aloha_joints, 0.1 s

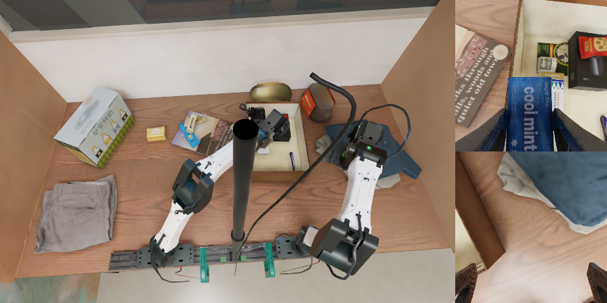R joints -29 73 67 -60 0 0, 249 -391 217, 35 -20 -91, -50 -87 0, 92. L joints -49 128 117 -51 -27 -44, 412 -110 174, 62 -2 -78, 1 -100 4, 40. Camera -104 18 1007, 47 -2 -88, -6 -100 -2
[-0.862, 2.236, 2.045, -0.886, -0.464, -0.761, 0.43, -0.504, 1.272, 1.167, -1.053, -0.008, 0.000, 0.98]

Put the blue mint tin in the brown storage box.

[-0.906, 2.392, 2.259, -0.951, -0.484, -0.778, 0.38, -0.504, 1.272, 1.167, -1.053, -0.008, 0.000, 0.99]
